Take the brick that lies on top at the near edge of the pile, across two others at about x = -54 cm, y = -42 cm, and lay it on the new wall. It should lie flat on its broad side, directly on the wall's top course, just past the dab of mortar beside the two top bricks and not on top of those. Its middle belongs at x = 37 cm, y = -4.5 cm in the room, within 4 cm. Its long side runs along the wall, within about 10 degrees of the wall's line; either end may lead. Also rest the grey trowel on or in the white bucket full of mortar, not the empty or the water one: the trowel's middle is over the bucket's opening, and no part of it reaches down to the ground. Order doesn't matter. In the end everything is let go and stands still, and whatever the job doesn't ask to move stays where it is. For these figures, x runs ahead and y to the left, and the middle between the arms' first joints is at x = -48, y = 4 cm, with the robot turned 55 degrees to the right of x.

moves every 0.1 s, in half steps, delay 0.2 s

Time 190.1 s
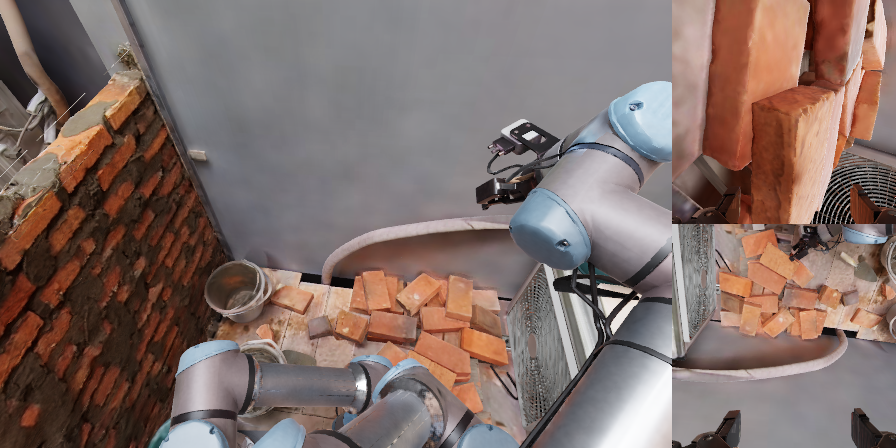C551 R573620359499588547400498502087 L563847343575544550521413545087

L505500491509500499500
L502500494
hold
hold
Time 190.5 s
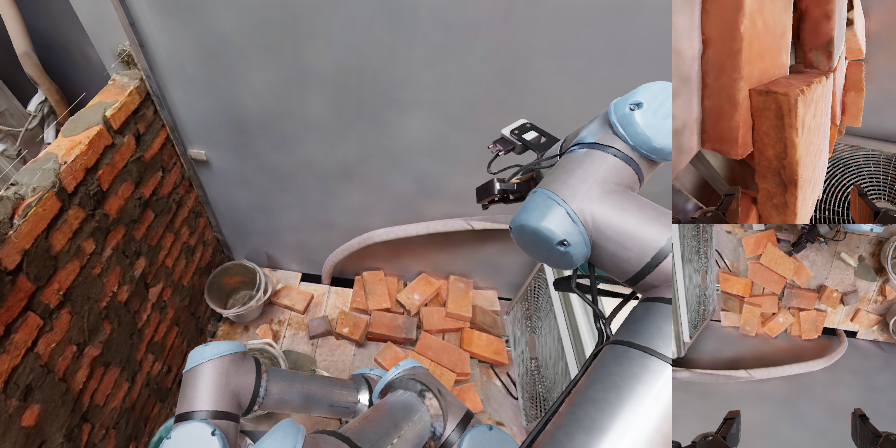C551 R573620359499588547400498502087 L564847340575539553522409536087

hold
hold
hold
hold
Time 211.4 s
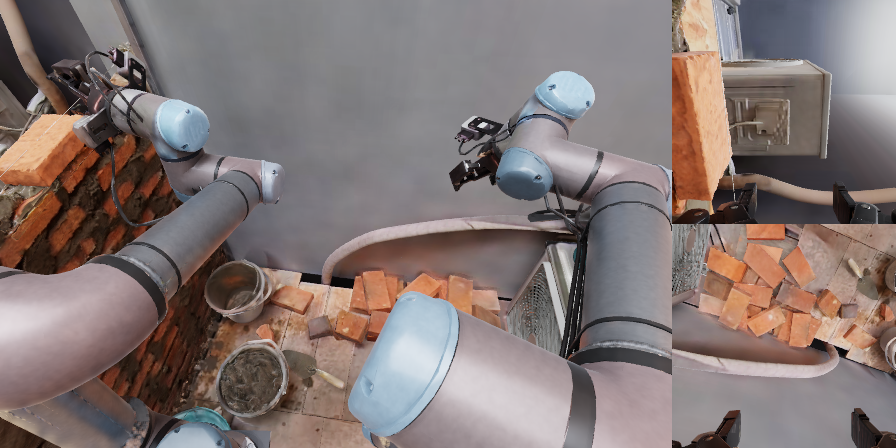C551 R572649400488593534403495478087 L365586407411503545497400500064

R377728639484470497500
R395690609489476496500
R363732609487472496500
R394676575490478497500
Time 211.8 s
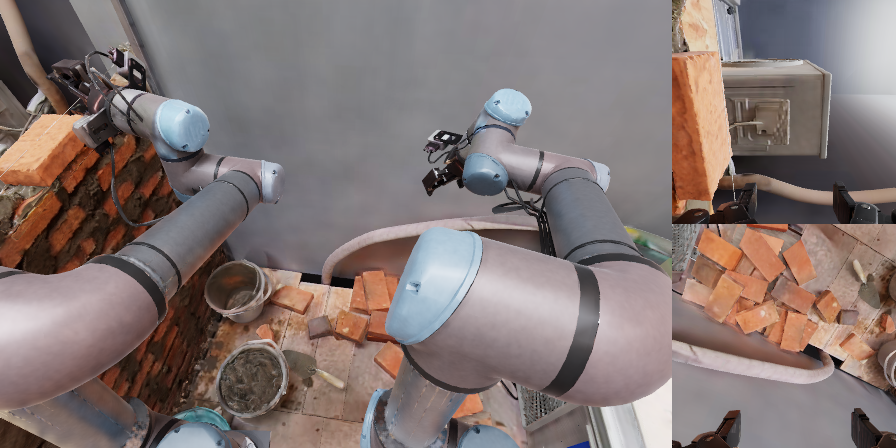C551 R564668415485595528405494469087 L365586407411503545497400500064

R360722574489474496500
R391672551490480497500
R354726547489474494500
R385676530491480495500
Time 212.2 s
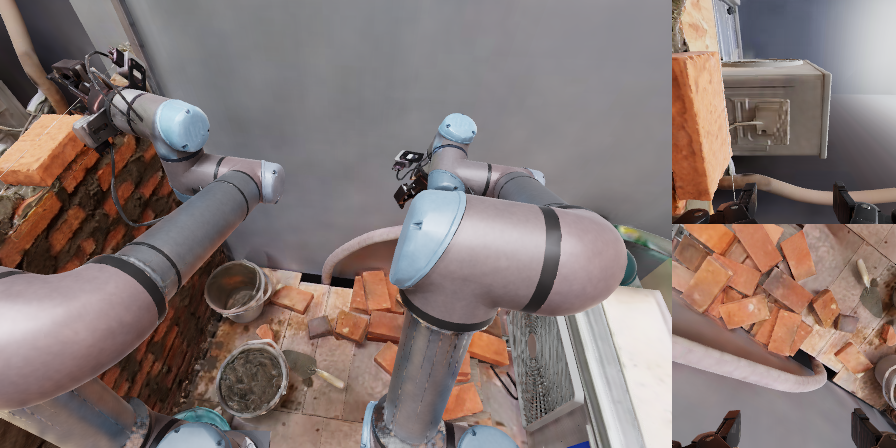C551 R547696428484597520410494458087 L365586407411503545497400500064

R348732520490476492500
R381680509491482495500
R344736493490476492500
R380684488491480495500
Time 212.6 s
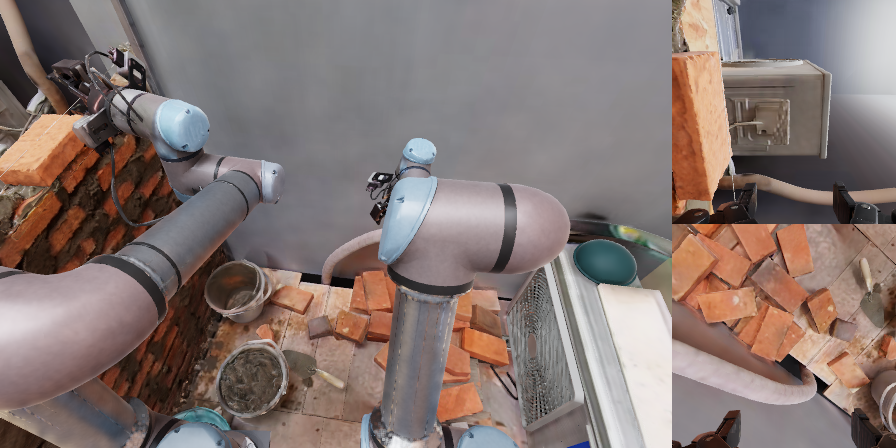C551 R532720433484598515414494450087 L365586407411503545497400500064

R345738464490474492500
R382684468494480494500
R352736439492476493500
R388682449494482494500
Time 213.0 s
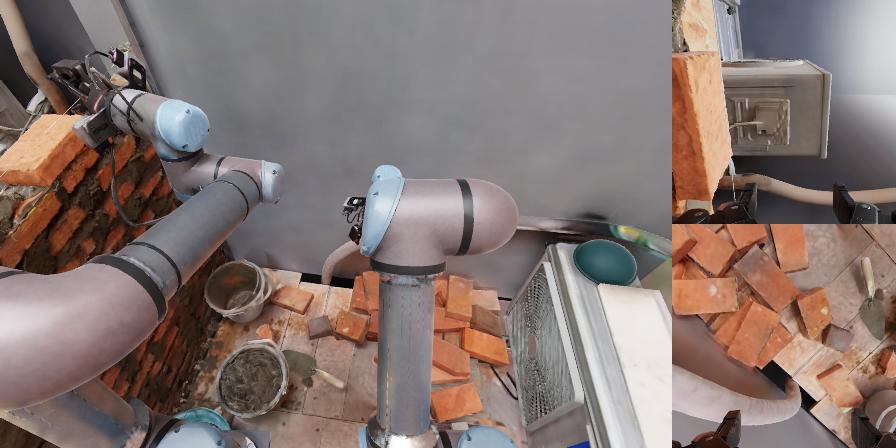C551 R515745432486599509419494442087 L365586407411503545497400500064

R364730415492476493500
R397676430494482494500
R376720396492478491500
R407668417494482494500
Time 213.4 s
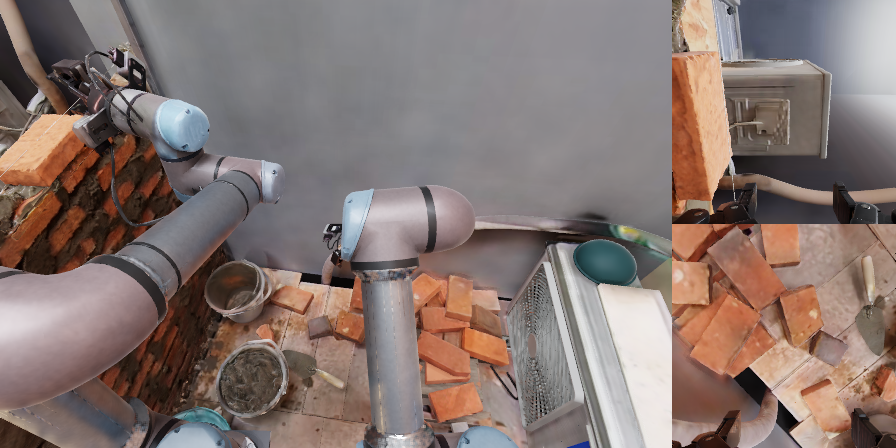C551 R502767426487599506423494436087 L365586407411503545497400500064

R394708381492478491500
R422658405494484494500
R410694370494480492500
R409716342494476492500
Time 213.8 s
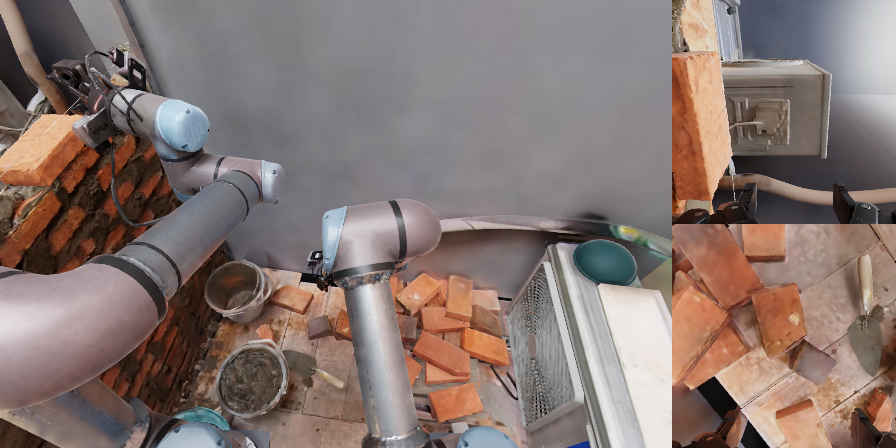C551 R487793414491600501430494429087 L365586407411503545497400500064

R428676367496480492500
R431688345494478492500
R441686333494478492500
R458646366496484492500
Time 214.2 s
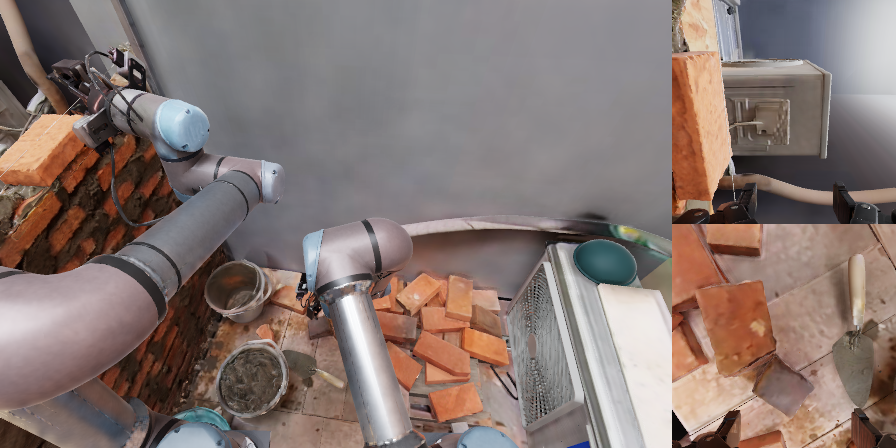C551 R477816398494600498436495424087 L365586407411503545497400500064

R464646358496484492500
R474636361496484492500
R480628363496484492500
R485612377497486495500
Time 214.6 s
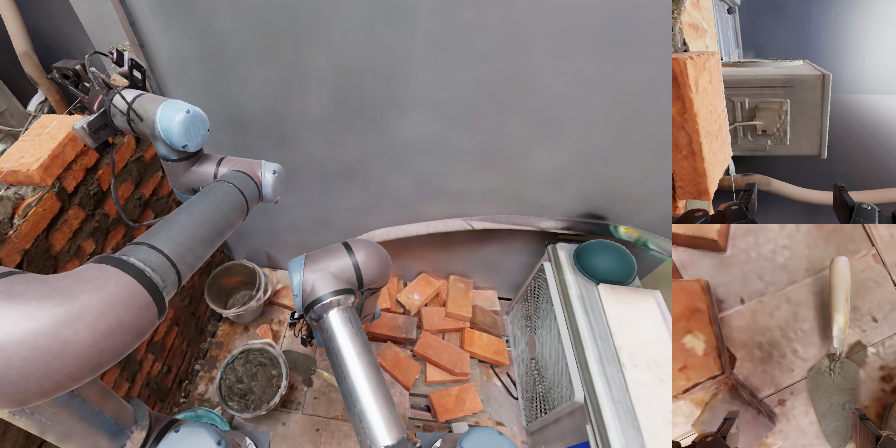C551 R471835380497600496442495419087 L365586407411503545497400500064

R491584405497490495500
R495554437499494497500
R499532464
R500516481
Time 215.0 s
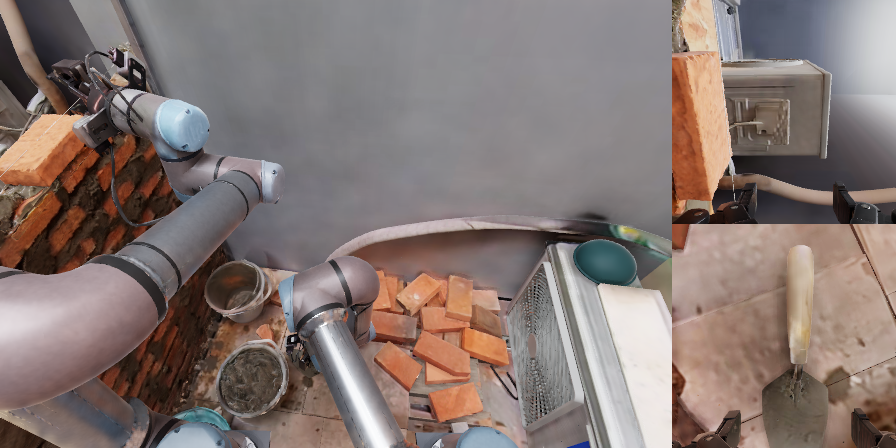C551 R469849366500600494446495416087 L365586407411503545497400500064

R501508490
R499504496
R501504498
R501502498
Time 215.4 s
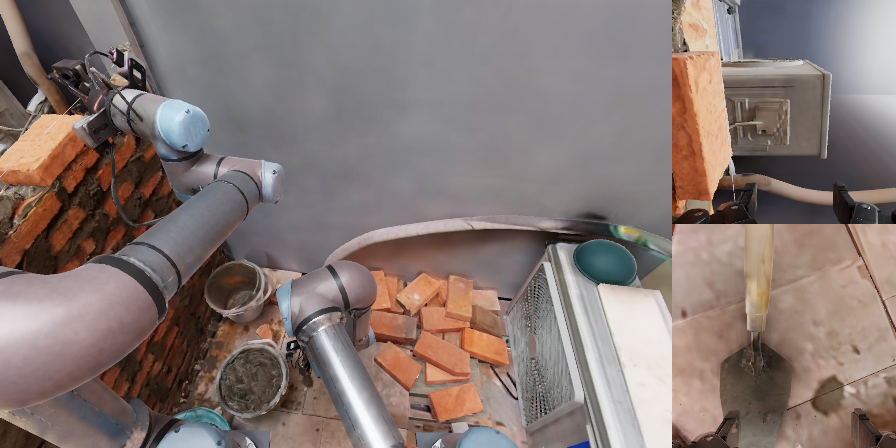C551 R468851363500600494447495415087 L365586407411503545497400500064

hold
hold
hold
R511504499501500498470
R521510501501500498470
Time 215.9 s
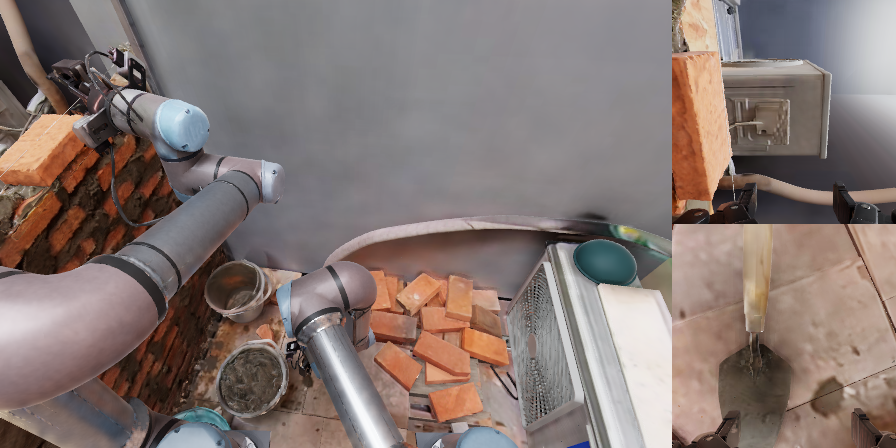C551 R469852362501600494447495415087 L365586407411503545497400500064

R534514500501502496470
R542516501
R544518500501504496485
R540516500
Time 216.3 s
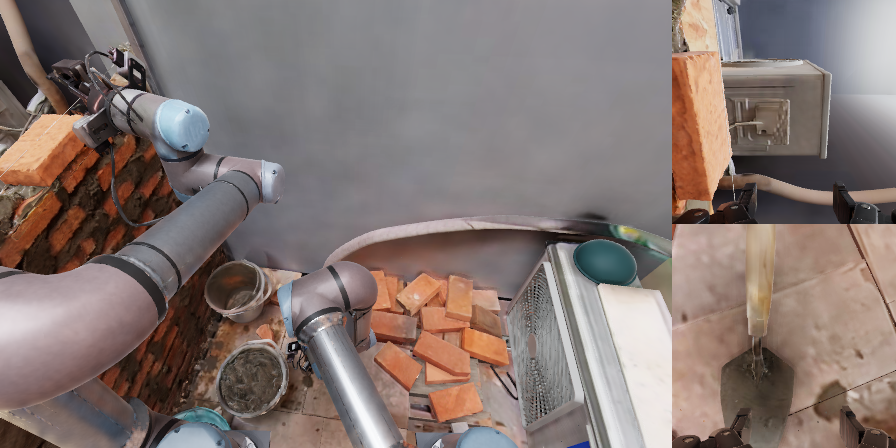C551 R470853362501600495447496415065 L365586407411503545497400500064

R540516499503504497500
R540516499
R542518499504502495500
R545518498502502494500
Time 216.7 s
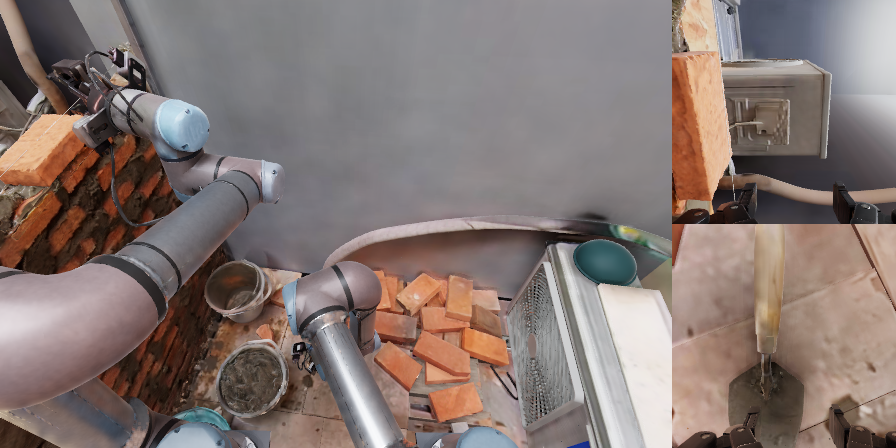C551 R475855362503600495446497416058 L365586407411503545497400500064

R547518498502502494500
R540516499
R538520500501502496488
R534524499501504496488
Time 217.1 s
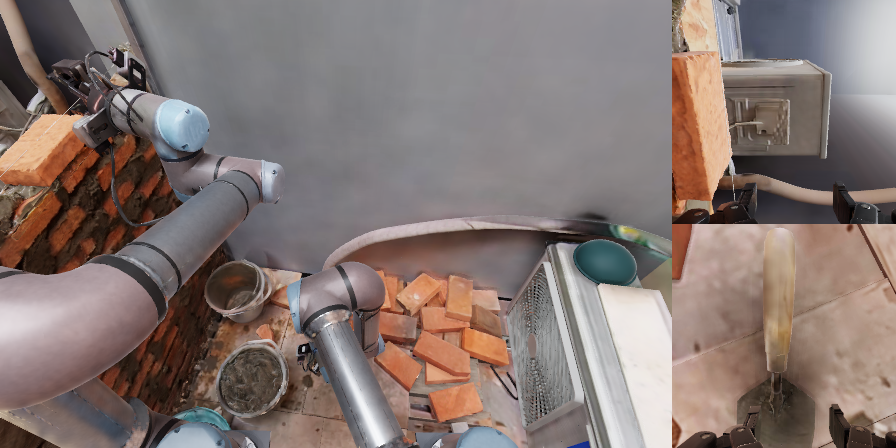C551 R480857362505600497445500416058 L365586407411503545497400500064

R534530499501504496488
R532532500
R525536500
R521540501
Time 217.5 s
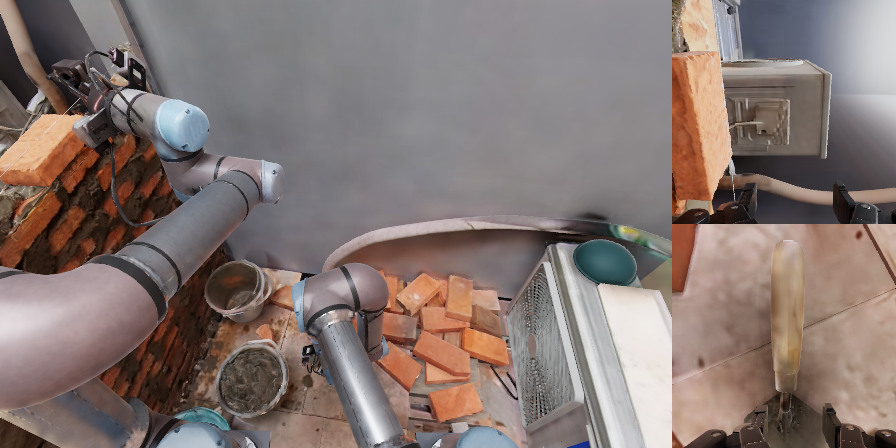C551 R485860362506600497444501417046 L365586407411503545497400500064

R515540501
R510536501
R506532502
R504524501
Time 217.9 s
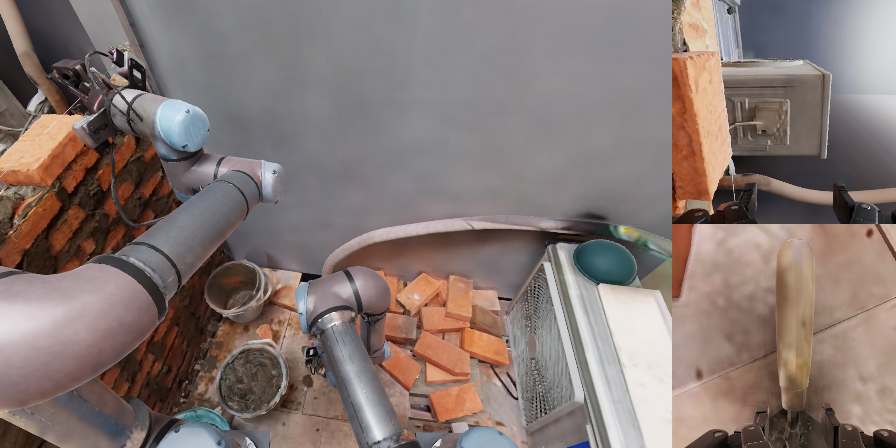C551 R487864362507600497443501418045 L365586407411503545497400500064

R502518501
R502512501500500500460
R503506499500500500460
R503502499500500500460
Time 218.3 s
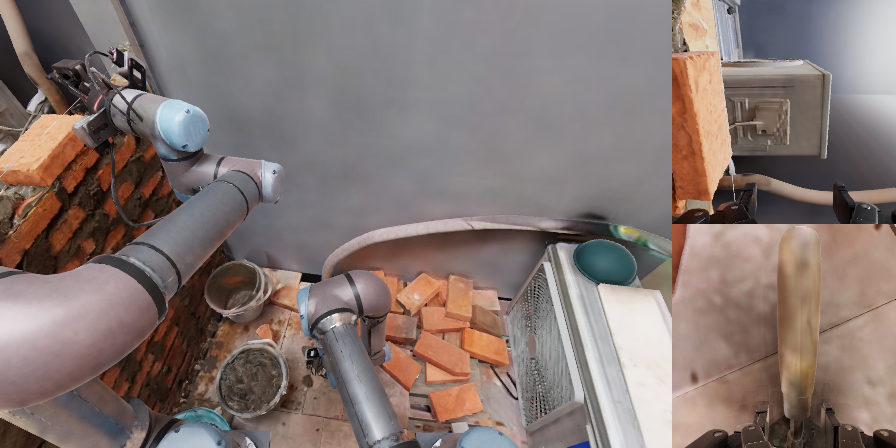C551 R488867362507600497443502418045 L365586407411503545497400500064

hold
R502498501500500500470
R502498501500500500486
R500500500500500500490
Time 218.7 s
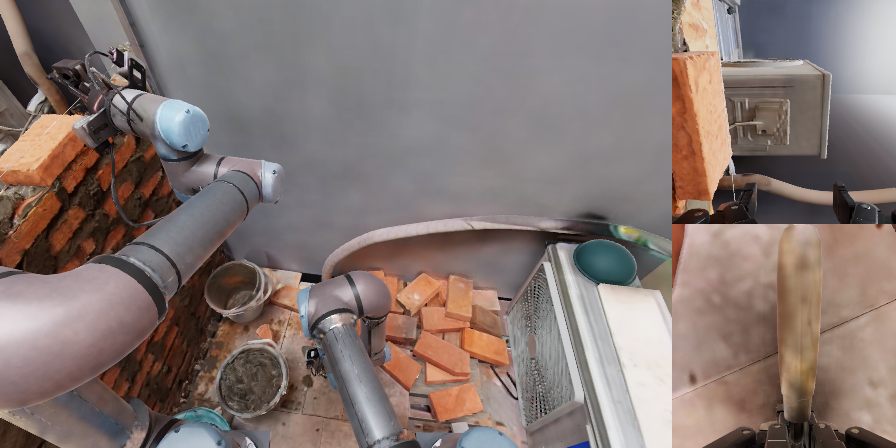C551 R488868362507600497443502418014 L365586407411503545497400500064

R500500500500500500490
R497476501500500500490
R496452501
R490404499
R484364499
R475334494
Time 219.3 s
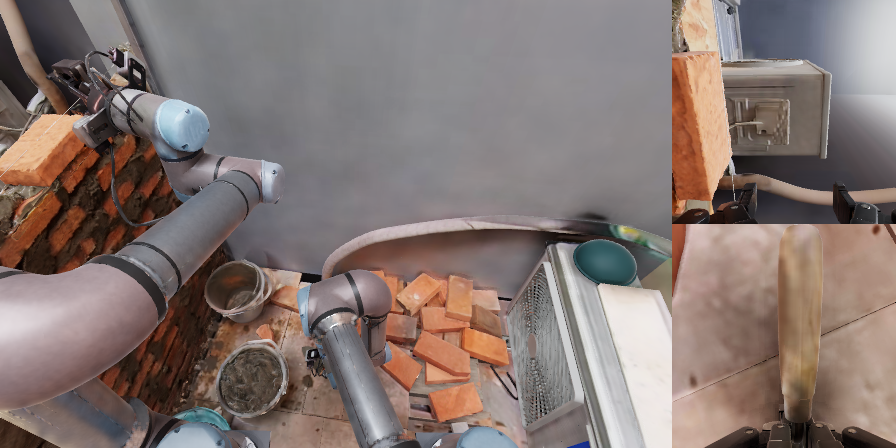C551 R488866361507600497443501418011 L365586407411503545497400500064

R468316489
R471356491
R468352488499500502490
R465348484
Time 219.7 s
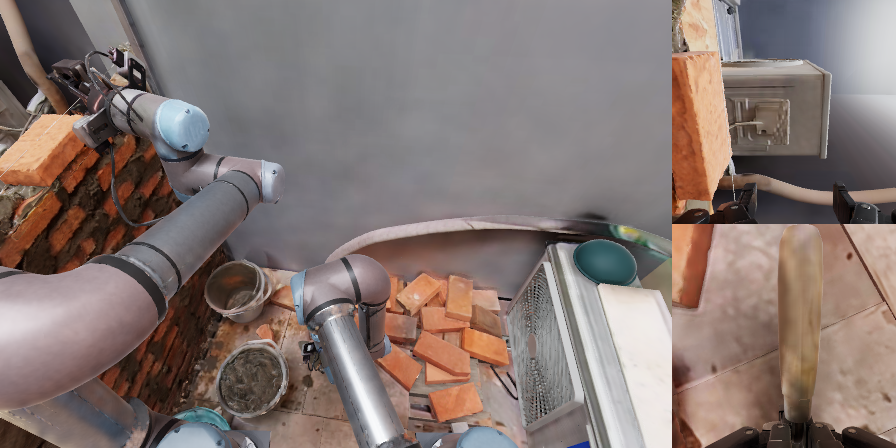C551 R486851361507600497443502418011 L365586407411503545497400500064

R451336477
R435328473
R445366476
R425376467497500501490
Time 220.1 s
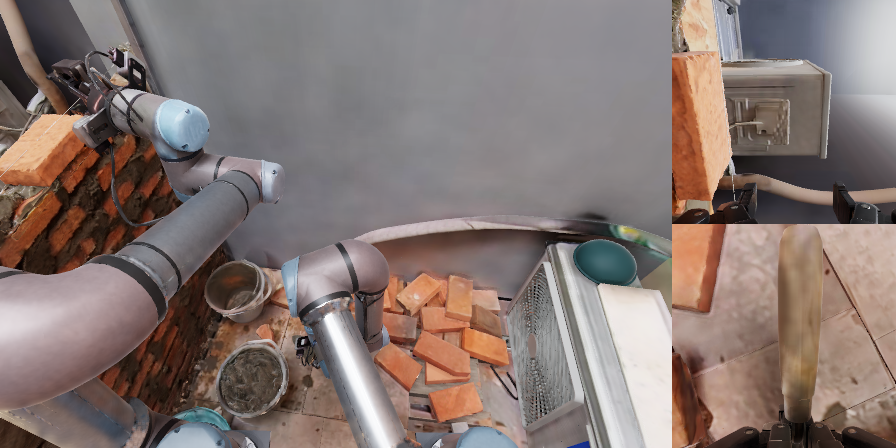C551 R482830359506600497443501418011 L365586407411503545497400500064

R408384459
R384384449
R368380442
R393408452
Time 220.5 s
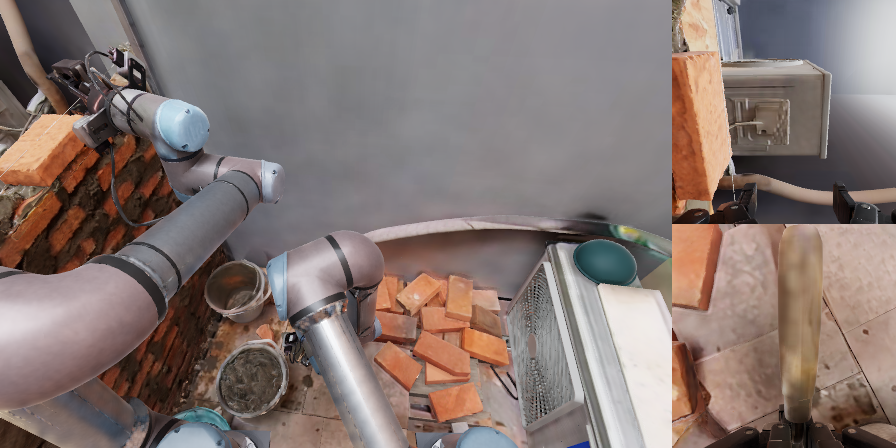C551 R473814355506600496443500418011 L365586407411503545497400500064

R406422459
R419434463
R441454474
R459468484
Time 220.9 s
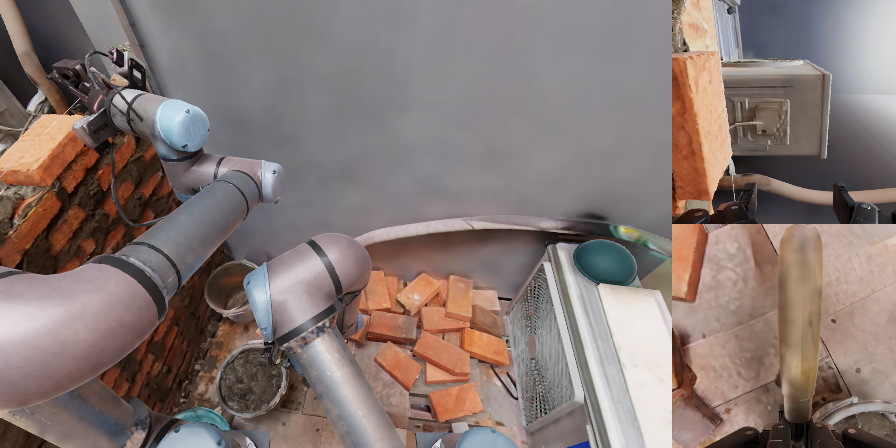C551 R460802350506600496443500418011 L365586407411503545497400500064

R475480492
R487488496
R492494499
R494496500
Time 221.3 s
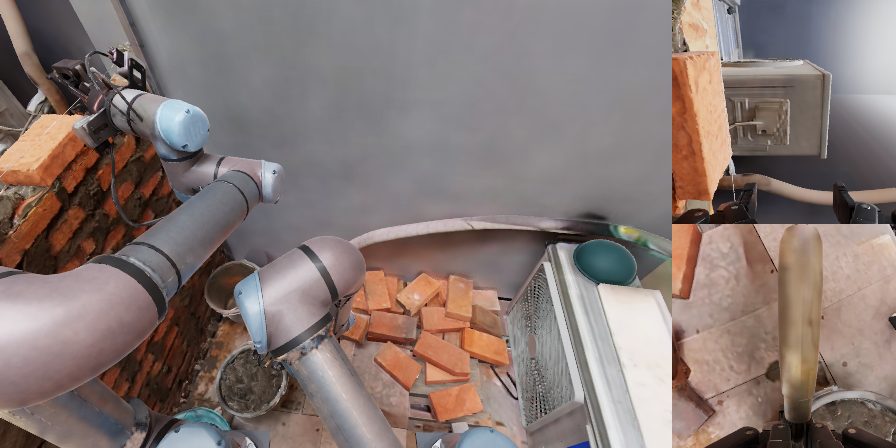C551 R454798347506600496443500418011 L365586407411503545497400500064

hold
hold
hold
hold
